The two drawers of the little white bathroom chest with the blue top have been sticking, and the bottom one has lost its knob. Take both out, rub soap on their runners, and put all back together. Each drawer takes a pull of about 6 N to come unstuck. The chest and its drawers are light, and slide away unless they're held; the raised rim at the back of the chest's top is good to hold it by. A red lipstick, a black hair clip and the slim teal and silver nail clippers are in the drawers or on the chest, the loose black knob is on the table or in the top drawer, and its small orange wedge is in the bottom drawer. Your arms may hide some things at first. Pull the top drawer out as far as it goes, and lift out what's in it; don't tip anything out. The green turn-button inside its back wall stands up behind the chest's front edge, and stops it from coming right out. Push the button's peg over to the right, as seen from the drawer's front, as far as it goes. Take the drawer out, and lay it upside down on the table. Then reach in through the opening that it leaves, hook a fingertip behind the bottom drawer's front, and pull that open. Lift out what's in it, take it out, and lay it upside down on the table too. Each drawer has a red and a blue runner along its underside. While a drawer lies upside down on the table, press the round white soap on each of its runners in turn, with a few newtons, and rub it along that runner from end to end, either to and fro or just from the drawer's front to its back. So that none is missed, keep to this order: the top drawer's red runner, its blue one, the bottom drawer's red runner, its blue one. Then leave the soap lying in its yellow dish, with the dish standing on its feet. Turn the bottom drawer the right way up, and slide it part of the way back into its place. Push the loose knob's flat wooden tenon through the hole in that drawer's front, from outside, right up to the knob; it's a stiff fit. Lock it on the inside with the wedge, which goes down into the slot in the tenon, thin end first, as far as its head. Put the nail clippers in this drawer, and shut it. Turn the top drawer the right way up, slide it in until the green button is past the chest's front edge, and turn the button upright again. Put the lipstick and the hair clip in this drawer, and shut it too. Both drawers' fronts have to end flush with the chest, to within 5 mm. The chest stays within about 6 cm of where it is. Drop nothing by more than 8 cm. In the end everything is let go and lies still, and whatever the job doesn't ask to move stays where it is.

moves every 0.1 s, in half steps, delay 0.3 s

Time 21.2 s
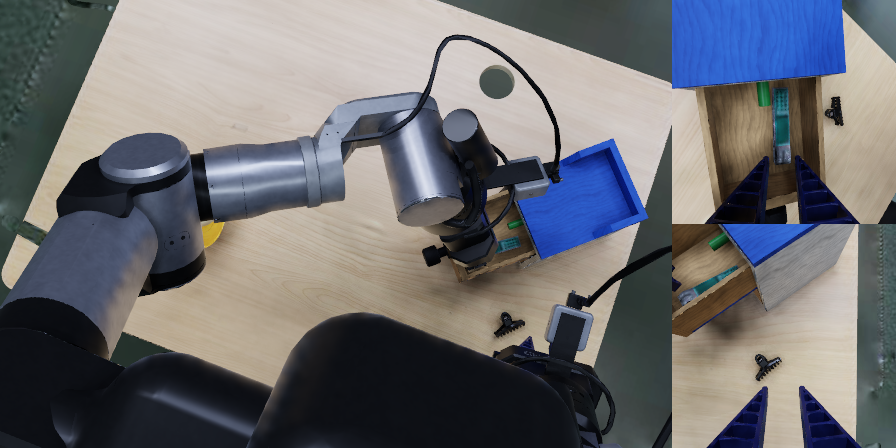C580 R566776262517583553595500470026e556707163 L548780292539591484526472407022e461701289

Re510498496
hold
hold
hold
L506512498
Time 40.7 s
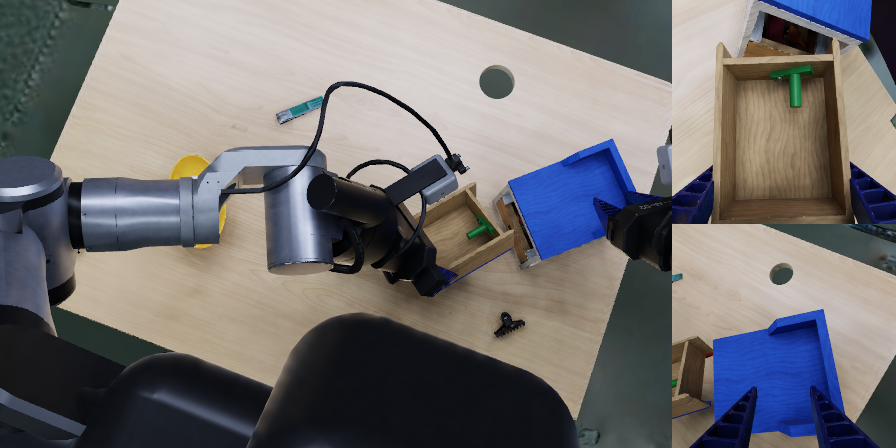C580 R582761304465576554594529520047e598701204 L534777291562578496548457424088e429704285

R457490488492518532512 L485482513471480489490
R454490490492516532509 L487482515473480489490
R456492492492518534511 L487482511473480487490
R456492494494518532507 L485482513473478485490
R456496494494518532508 L485482513473476485490
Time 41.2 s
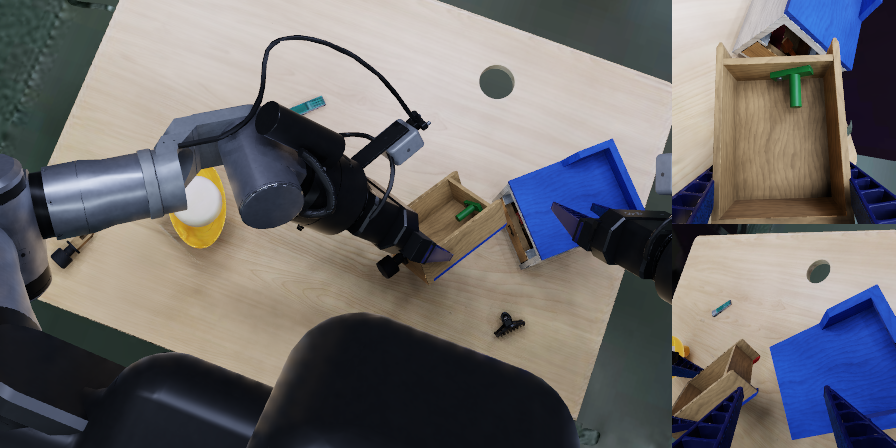C580 R570758301452567556582557503067e593705200 L531772293572568486553433448088e423703283

R454494496492516532505 L485482513475474485490
R456496498492518532507 L485482513477474485490
R458498500494518534505 L485484511477474485490
R456500498492518534507 L487482511479474483490
R458500498490518532505 L488482509479472483490
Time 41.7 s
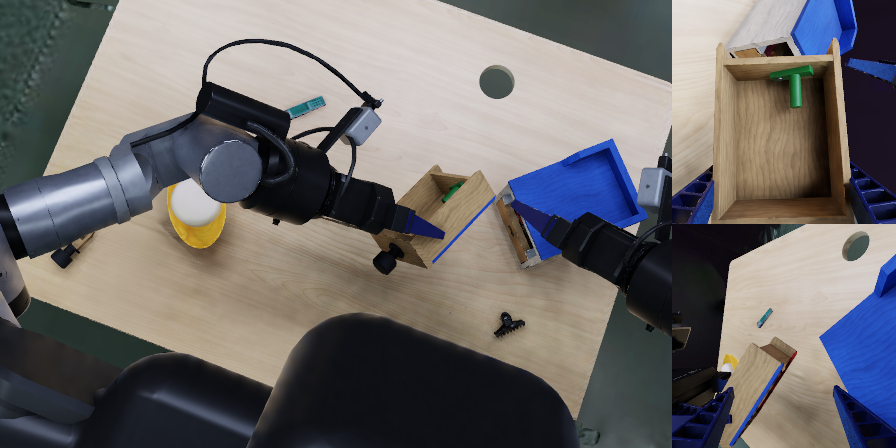C580 R556756300441553561558580486080e585710196 L527765296585552488549415480088e416705275

R456498498492518532507 L490482510479472483490
R456498498492518532505 L492480508481472483490
R456498498492518534507 L490480510481472483490
R454498498492518534505 L490480508481472481490
R460502496493516530507 L492482510483472483490e501518436
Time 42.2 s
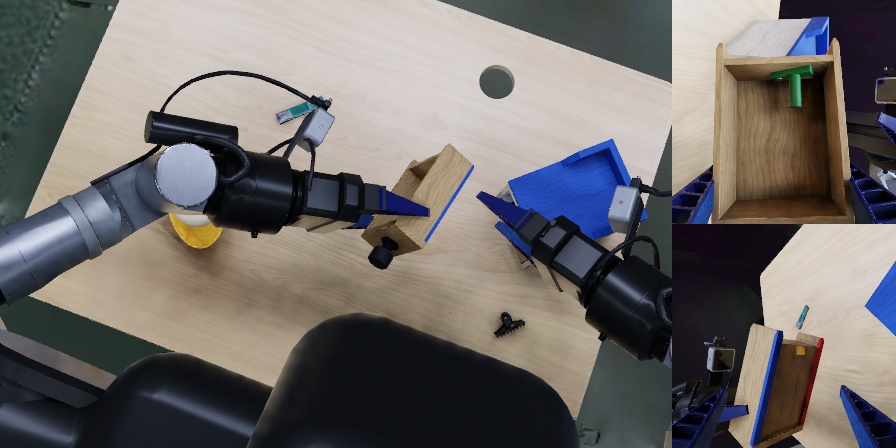C580 R545755300438540567532591474090e575714193 L524761298592539501538408506088e411708264

R466502496495514524505 L492484508485478487490
R472502497495512520500 L494486508487482487490
R484502497495506512500e500498490 L498492504492490494490
R488502499498504510505e510496490 L498494502494492496490
R486504497498504510505 L498492504494492494490
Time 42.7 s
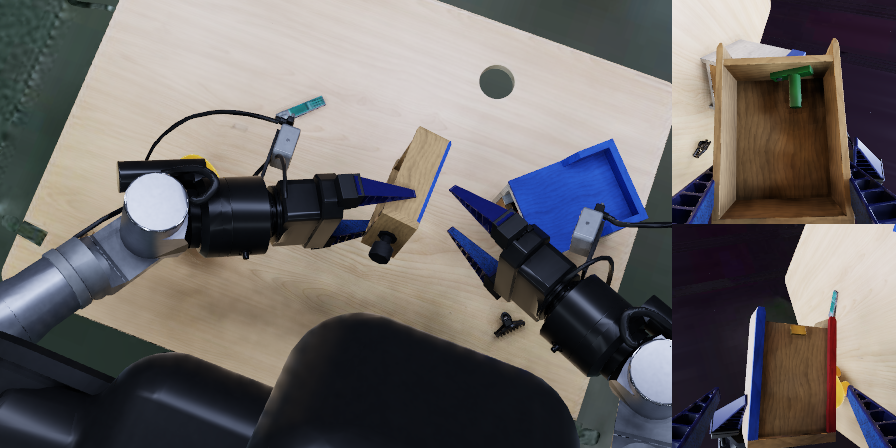C580 R534755300439528574504594467098e566717189 L522757300595527517522406526088e410711251

R484502497496506510500 L498492502494490494490
R486502497496506510500 L496494504494490494490
R484500497498504510500 L498492504494490494490
R486500499498506510500e504496490 L498492504494492494490
R490502498498504506500e514494491 L498494502496494496490
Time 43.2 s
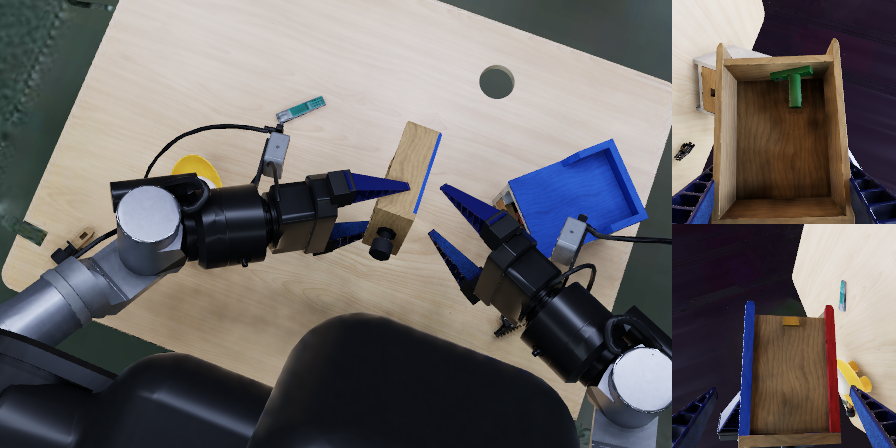C580 R531755300440525576494593465102e564717187 L521756301594524523516407532088e411711246

R494504494
hold
L502496500
L502496500
hold
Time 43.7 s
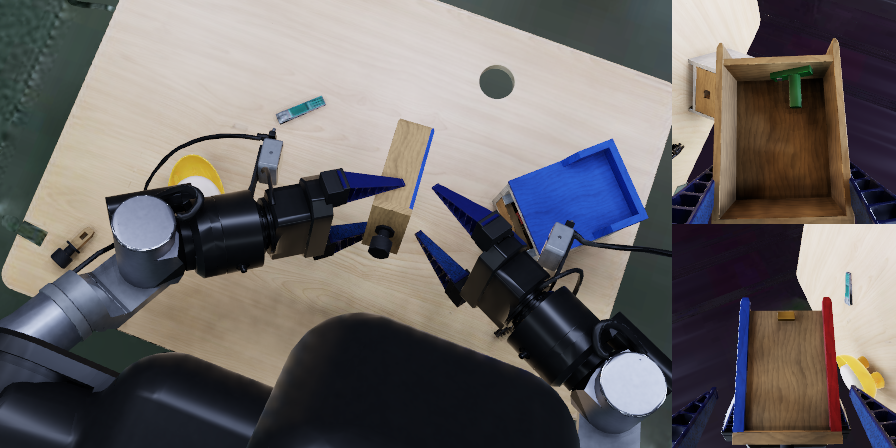C580 R529755300440523577489593464102e564717187 L520755301594522526512407535088e411712243

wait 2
R483508523502500504500
R466514546502498508500
R462512548500496506500
R470510539e508504538
R481508523e515500521
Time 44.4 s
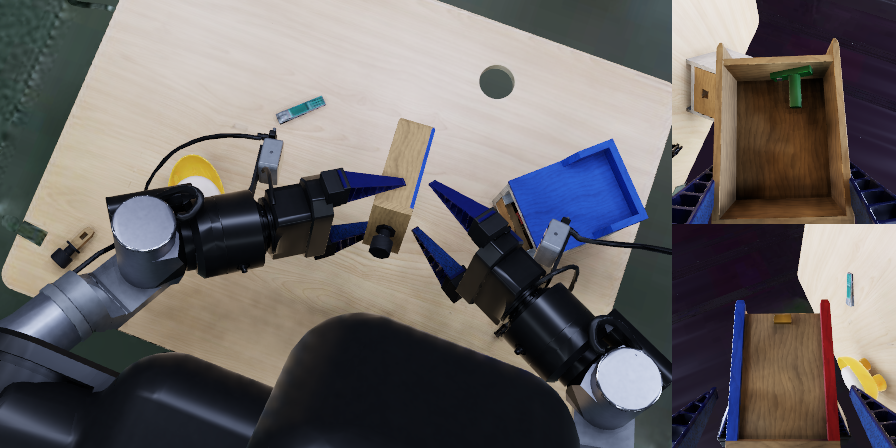C580 R526756304440521577487593465102e564717189 L520755301594522526512407535088e411712243

R490506510
R498504504500500500460
R500500502500500500460
R500500502500500500460
R500500502500500500460
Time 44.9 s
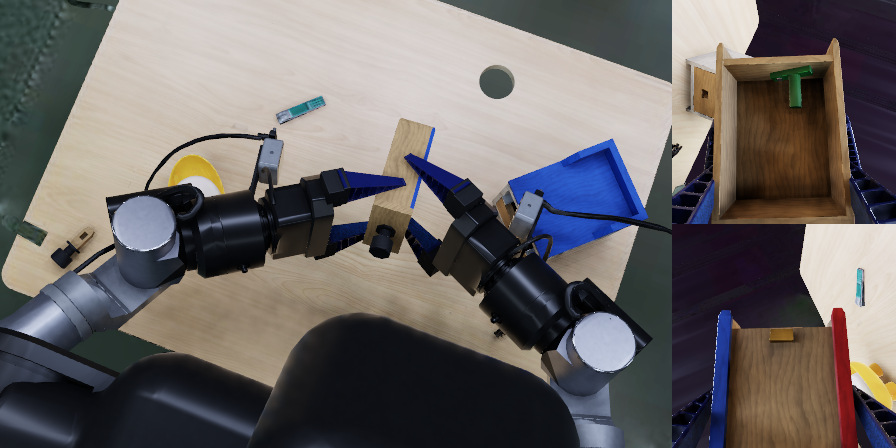C580 R521757309439520576486593465088e564718197 L520755301594522526512407535088e411712243

R500500502500500500460
L502500500500500498515
L502500500500500498515
L498502500498500500510
L496504502
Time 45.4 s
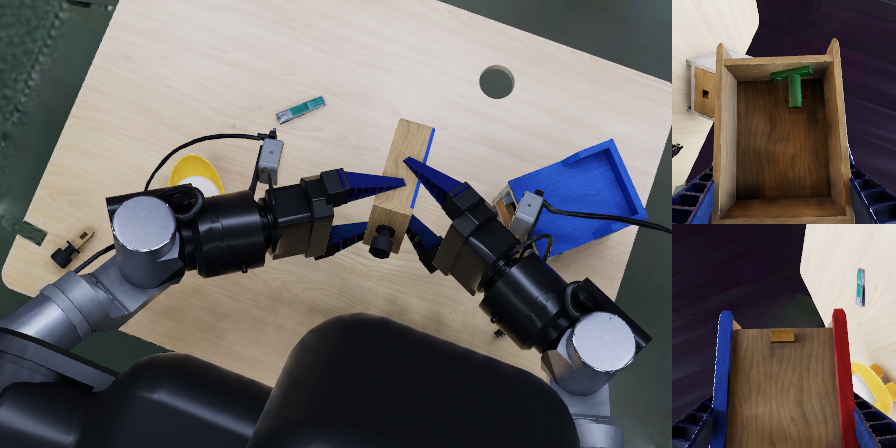C580 R521758309439520576486593465089e564718197 L521754301594521526511407535096e411712243

L496504502
L498504502
L498504502
L470498493
L443492485
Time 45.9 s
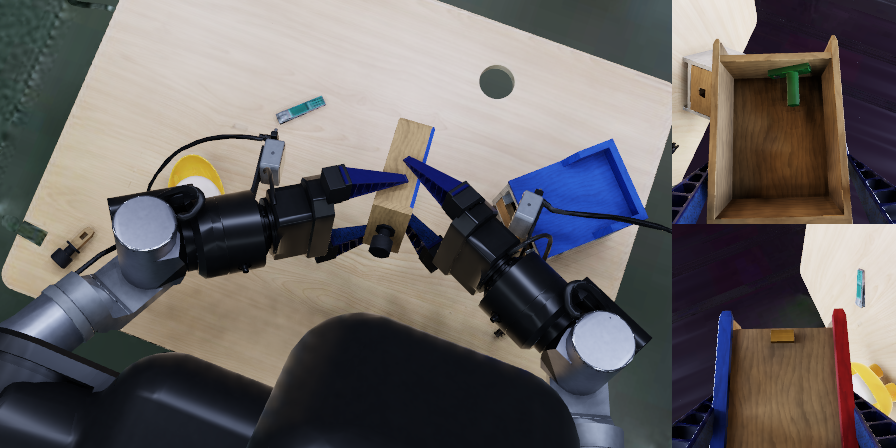C580 R521758309439520576486593465089e564718197 L521754301594521526511407536101e410711242

Re518496499 L431490483
Re522494499 L433488483
R492514498503492486490 L450500498514508511500
R486522501507486472490 L465514512525514519500
R486524503510484468490 L475514519529518519500
R486524501510482468490 L475516517529518519500
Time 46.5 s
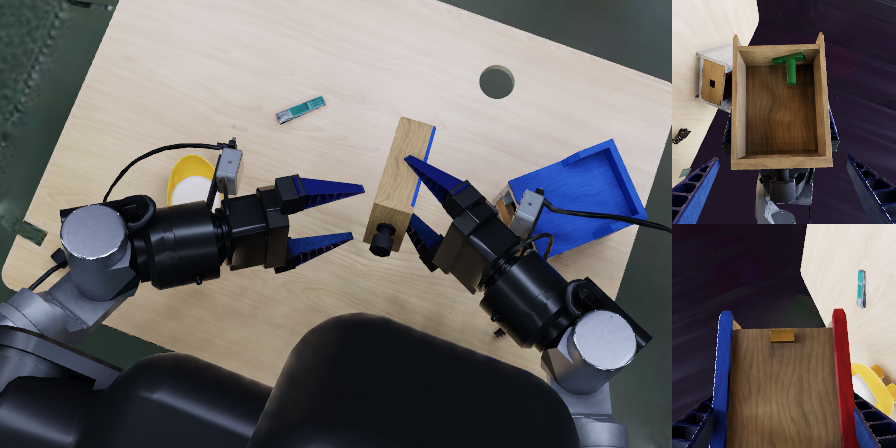C580 R521758309438522575490593465089e567718198 L507752298594523525514407533101e404706238

R486524501508482468490 L475518519529516521500
R486524503508484468490 L475518517529516521500
R484522503510482468490 L475516519529518521500
R484522503510482468490 L475516519529518521500
R486522503510484468490 L475514517529518519500e493490520
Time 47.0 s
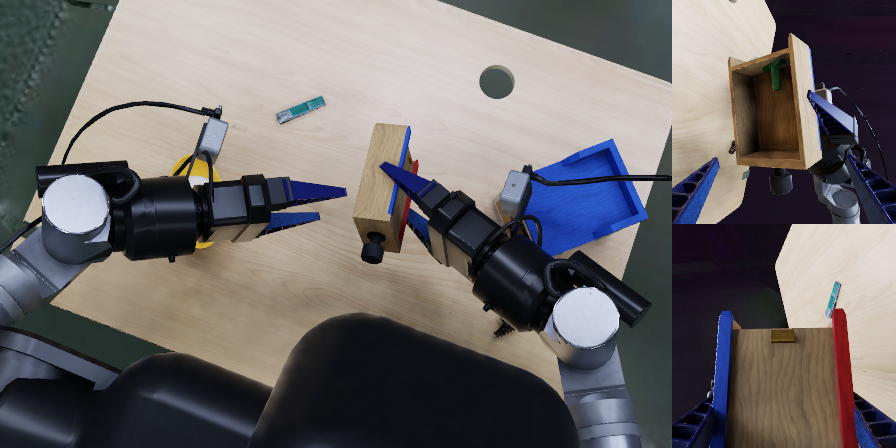C580 R517766310436536568523593473089e572717203 L501756302592534518534406503101e399703245

R486520503509482470490 L477514515529518519500e495492516
R486520503509482470490 L475514521529516519500
R486524503508484468490 L475514519529518519500
R484522501508482468490 L475514519529518521500
R484518503509482470490 L477514517527518521500
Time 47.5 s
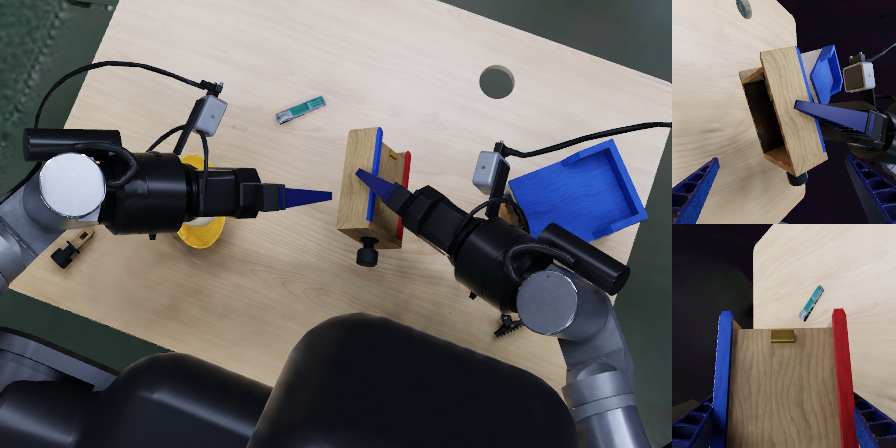C580 R514772311438549561553584487089e575715210 L494760306587547514549417473101e397699251

R482520501509482470490 L477514517527518519500
R480522501509482470490 L475514517529518519500
R482520503509482470490 L475516517529516519500
R482522501508482468490 L477514517529516519500
R484524501508482468490 L475514517529518521500
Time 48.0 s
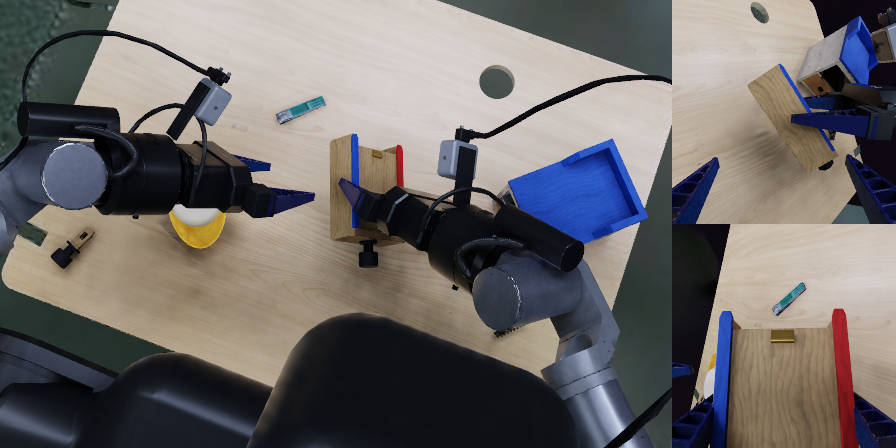C580 R511780312446563556578562505089e573715216 L487764311579560515556440442101e394695256

R482524501509482470490 L475514517529518521500
R486526501507484470490 L477514517527518519500
R484526499507484470490e487496527 L477514517527518519500
R484524501508482468490e489494529 L475514519529518519500
R484524501508480468490 L477514517529518519500e498500494
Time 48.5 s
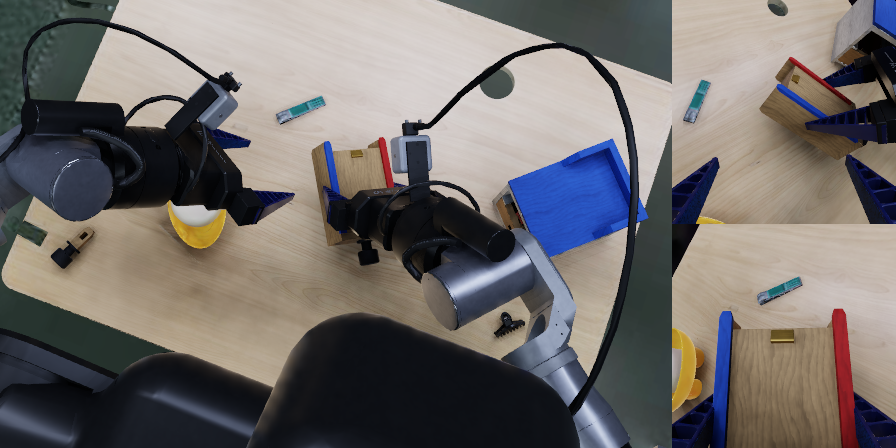C580 R508785313457572554590539520089e568715221 L482768315571568519554466423101e392692258

R484526501507482470490 L475516515527516521500e500504492
R486528499508482468490 L475514515527516519500
R488536499507486474490 L486508507515510511500
R490542500505488480490e479494525 L494504500
R498544496501494488490e489492525
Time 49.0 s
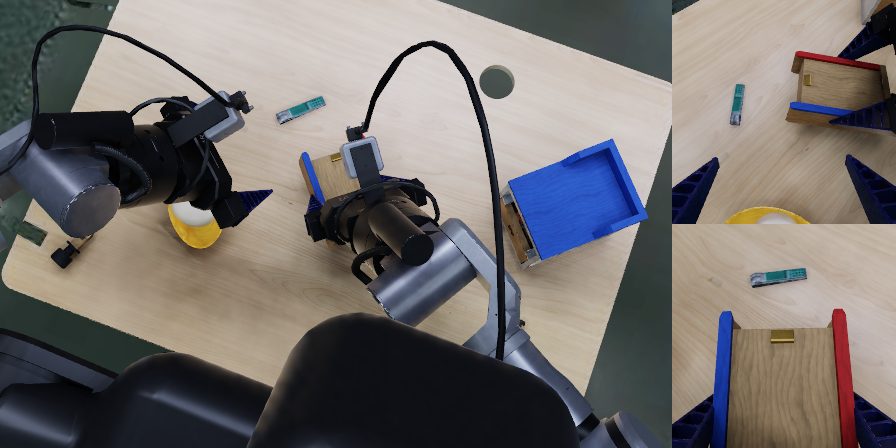C580 R505792314471579554593509537089e562715228 L476771320561574528544498410101e392691258

R500538500 L496504500
R500522498500498500516 L496504500
R500508498500500500516 L496502500
R502504496500500498512 L496502500
R500502498 L496502502
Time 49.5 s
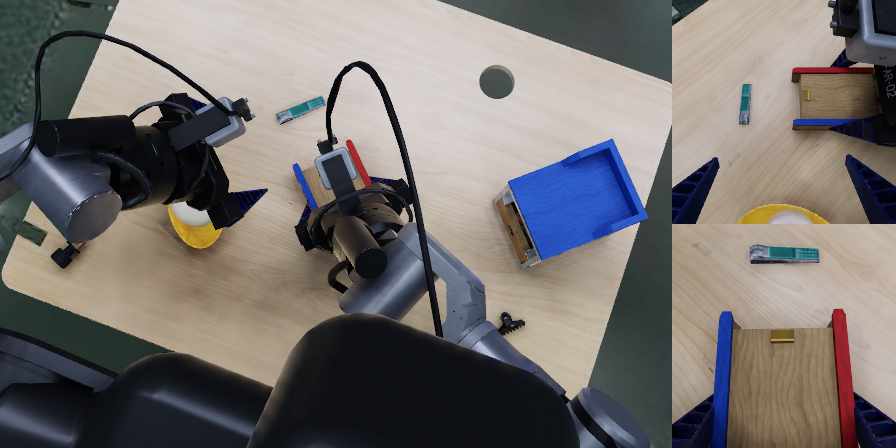C580 R503800314475580555591501541090e558714231 L476772320561574528543500410101e391691258

R500504496 L496502502
R500504496 L496502500
R500504496 L496502500
R502486490 L496502502
R505470484 L496502502
R505468484 L496502500
R503474488e530494501 L496502500
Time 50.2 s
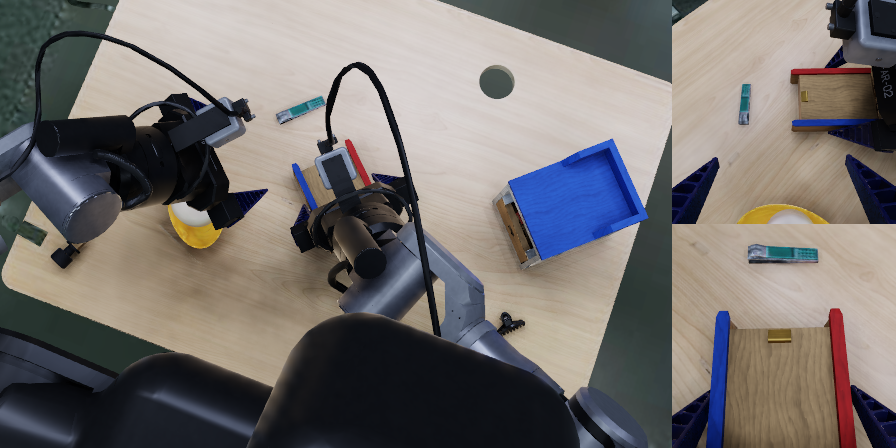C580 R504799314476580555591500541102e559714231 L476772320561574528543500410101e391691258

R502482490e528490507 L496502502
R500484492 L496504502
R500486490 L496504502
R502488492 L496502500
R502490492 L496502500
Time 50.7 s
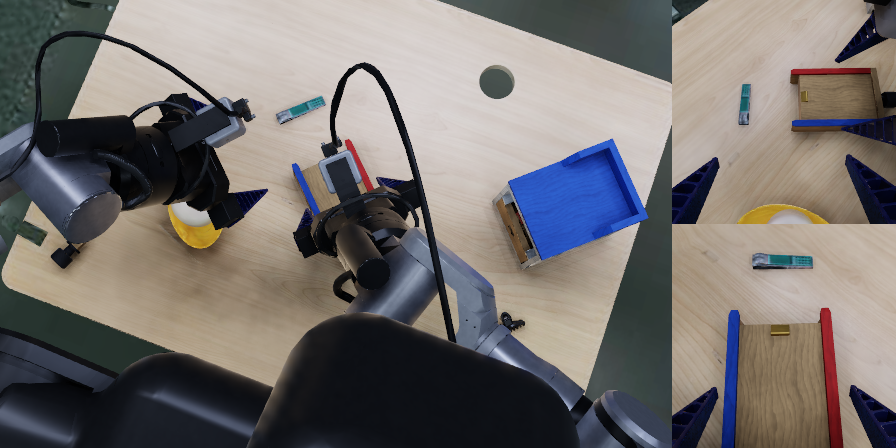C580 R505793311476580555591500541102e564713231 L476772320561574528543500410101e391691258

R502490490 L496502502
R500494492e516492507 L496502502
R500498494e514492509 L496502502
L496502502
L496502500
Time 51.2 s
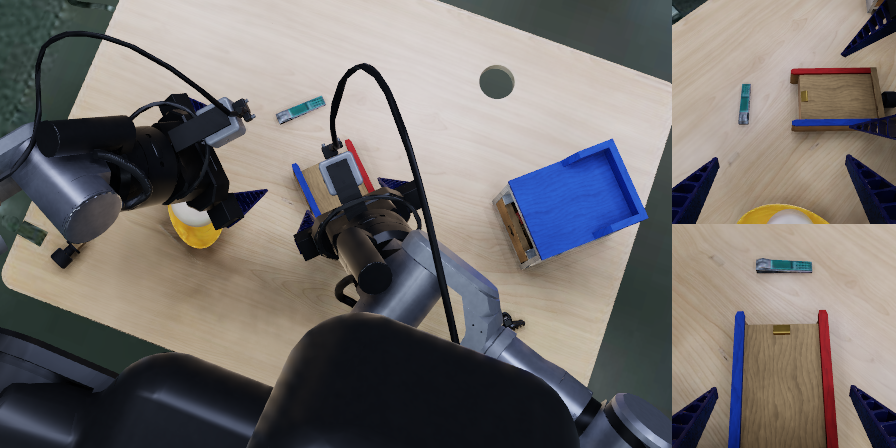C580 R505790310476580555591500541102e566713230 L476772320561574528543500410101e391691258

hold
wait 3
R508474492500500500488 L526506493498500502486
R517446485500500500488 L555510485496502502486
R517430485500502502493 L579504478496504498492
R508454490 L549500488
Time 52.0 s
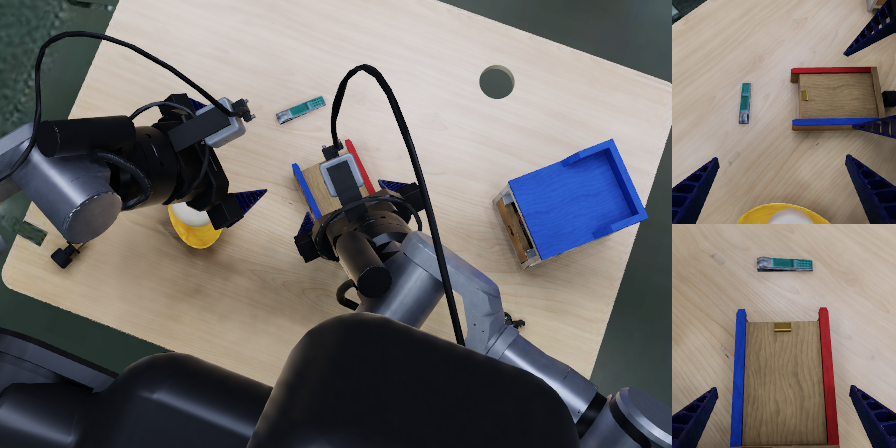C580 R506788309476580554591500541098e569712231 L476773319559576528543500410096e393693258

R526470495502500502486 L549500486498502498485
R553470491500502500486 L561506485496502502485
R565466491500502498493 L575506478494504500492
R534476496 L549502488
R540484496500502500488 L545506488498500500485
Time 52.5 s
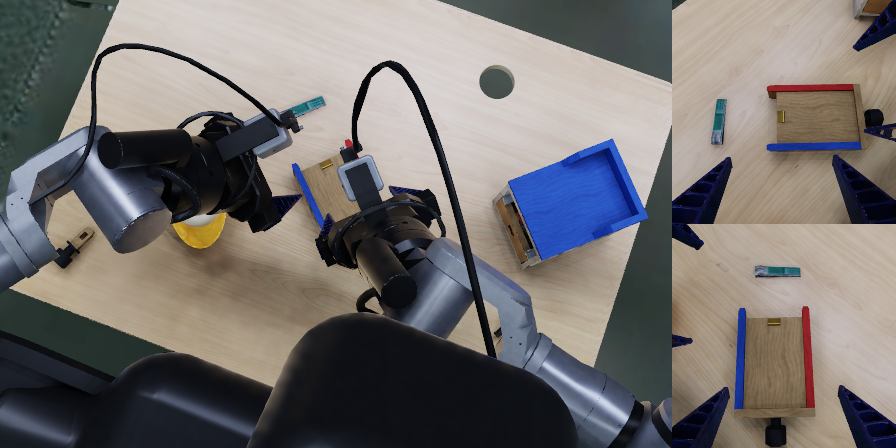C580 R514777306476580554592500540078e578709228 L491775315559577524542497409074e401702259

R556484493500502502488 L557508485496500502485
R570482495502502500494 L573506477496504500492
R542486498 L545504488
R542486498500500500488 L547506486496502500485
R556482495500500502488 L559510485496502500485
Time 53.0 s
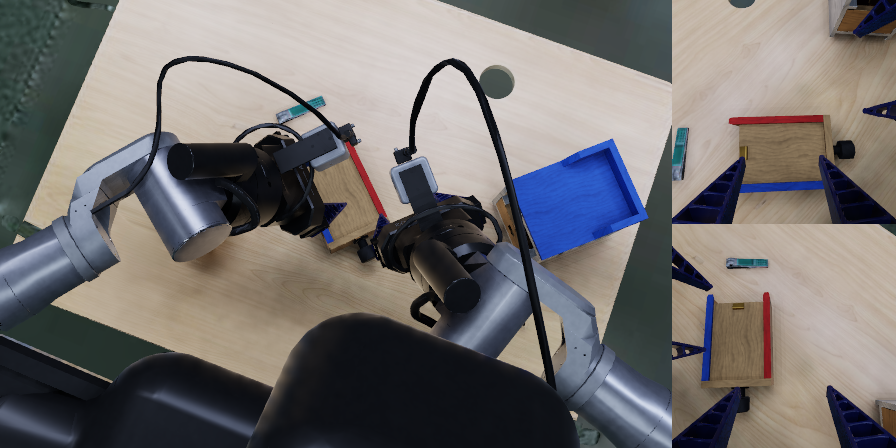C580 R528772304477581555592500539067e590704224 L506777311559578521540495408059e412709260

R572480497502502500493e540474466 L573506479496502500492
R542488496e521488475 L545506486
R542488496500502500488 L547504486496502500485
R556482495500502500488 L557510485496502502485
R572480497500502498493 L573506479496504500492
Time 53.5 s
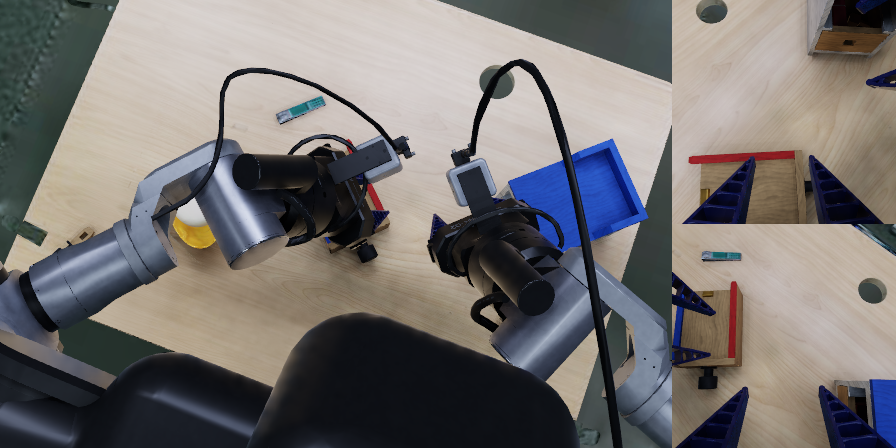C580 R541768302477580555592500539055e599697218 L519778307559579518539492408044e424714262

R542488496 L545504486
R546486500502500500489 L545506488498502500485
R558482497502500502489 L557510485496500502485
R574484498500504498494 L571506477494502502492
R546492498 L545504486
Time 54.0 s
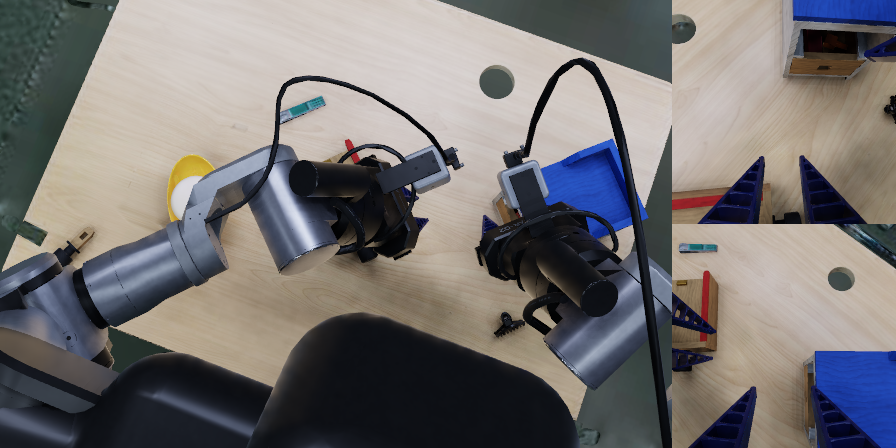C580 R556764301477581554592501539036e607688213 L533781303558580514537489408019e436717264

R548492504500502500495 L545506486498502500485
R564492507502500500495 L557510483496502502485e545490526
R581490514e515472485 L573506479e556484535
R550494508e506488490 L545504490
R552498510500504500500 L516502493
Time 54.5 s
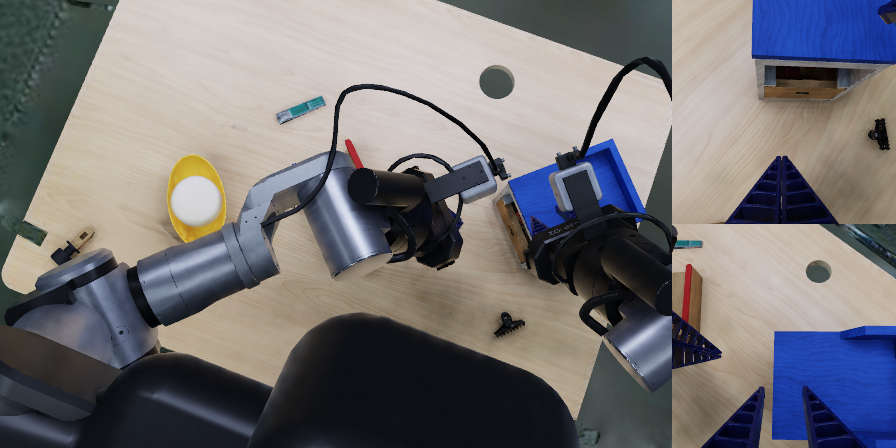C580 R571761300477581554592500538029e612680209 L548783298557581511537486408000e447717266

R559500513
R569498517 Le495488526
R552500510 Le494486532
R540510510
R529516511
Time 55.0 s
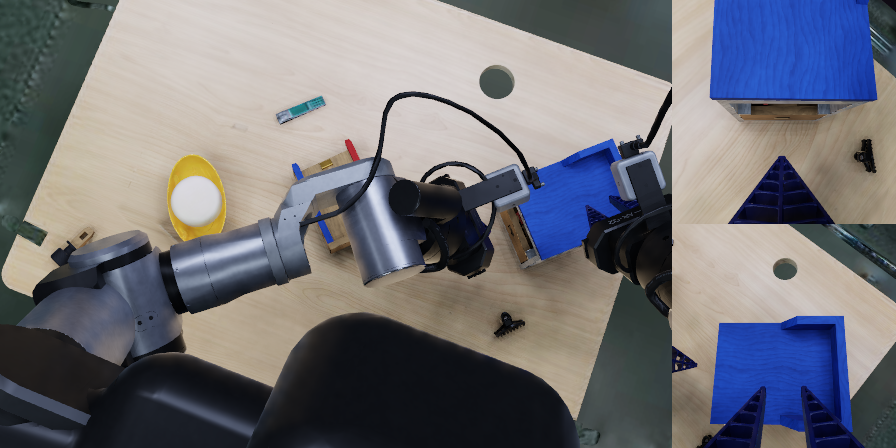C580 R583761303477581555593501537029e614676208 L552783296558581510537486408000e452716270

R521518511500504500500
R517514511 Le497490520
R514512507 Le497488524
R512510507
R512510507
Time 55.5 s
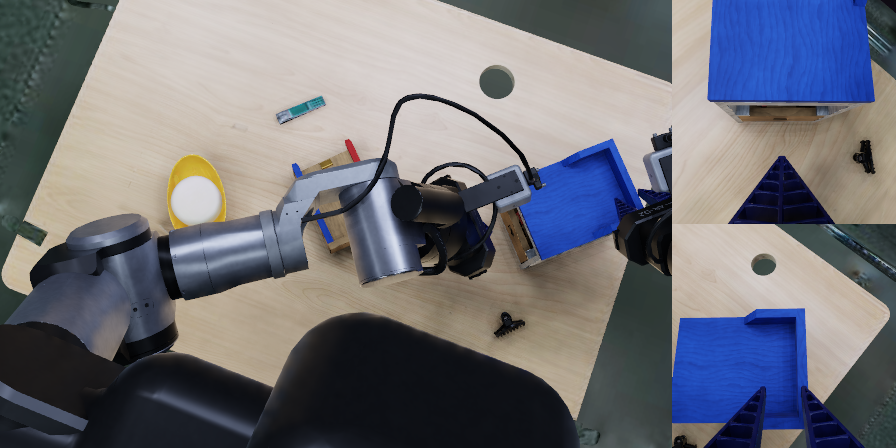C580 R591764305479581555593500536029e614676210 L552783297557581510536486408000e451714274

R512508507
R512508507
R506506504 Le499492516
R504504504 Le499492516
hold
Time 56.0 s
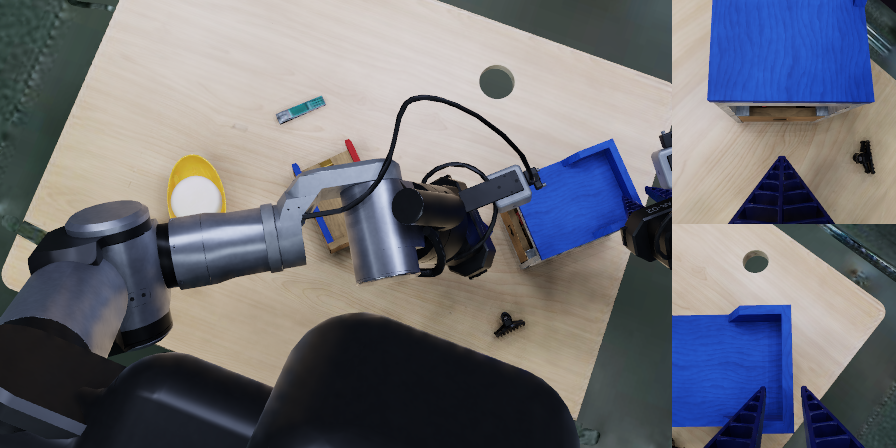C580 R593766306479581555593500535029e613677211 L552783297557581510536486408000e451712276

hold
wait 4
R496512510 L524510509
R491526518 L547522516
R491530520 L557526519
R495528518 L553528521498500500500
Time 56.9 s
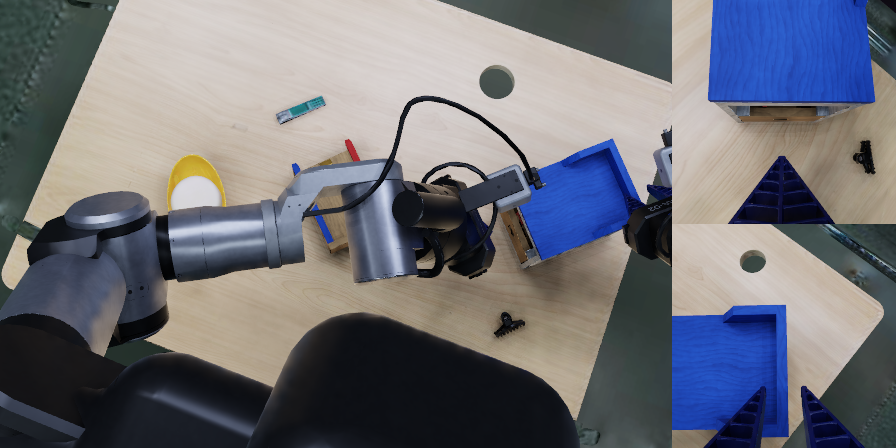C580 R593767308479581555594501535029e613678212 L553784298557581510536486408000e454711278

R500514510 L537528516e557474513
R502504502 L523528513e546476510
L514530509
L512526501
R502500500498500498471 L504516500
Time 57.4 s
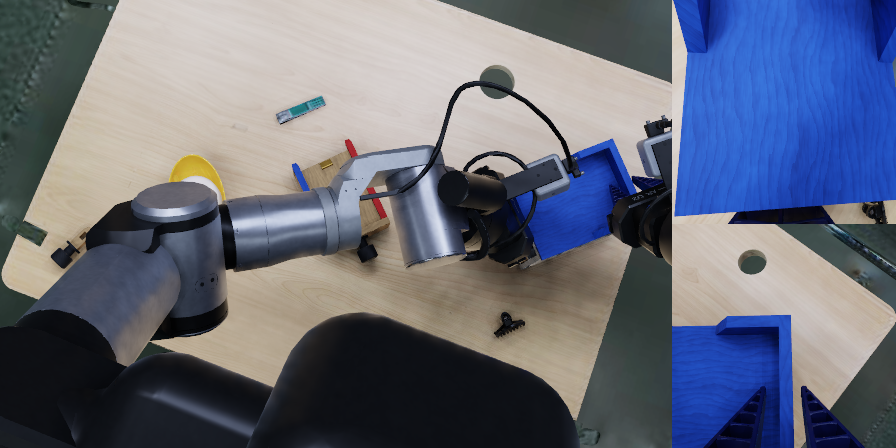C580 R591772311478581555594501535029e610682216 L565791302558581509536485408000e467707279

R502500500498500498471 L500506500
R500500500500500500486
R500500500500500500492
R500500500500500500492
R500500500500500500492
